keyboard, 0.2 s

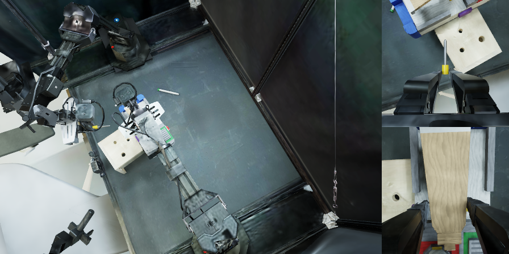R -173 832 284, -24 92 32, 81 0 59, 39. L -346 826 260, 41 91 6, 14 0 -99, 10. Camera 1037, 0 95 30, 100 0 0

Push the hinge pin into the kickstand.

R> a4 f7 w8 x39 L> x10
